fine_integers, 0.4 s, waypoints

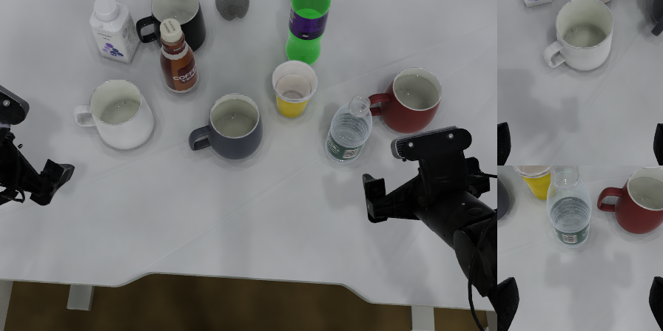R 287 -210 190, 61 18 -77, 30 -95 1, 93. L 287 280 192, 46 -21 -86, -45 -89 -3, 100. Camera 20 -22 891, 36 2 -93, 6 -100 0
28689,-20998,19025,-28357,-4356,-10243,9265,28655,28002,19219,28610,-6980,7845,9980

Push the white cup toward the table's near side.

33059,-18293,18002,-28105,-4878,-10194,9160,38134,25258,16723,25536,-11220,7855,9980
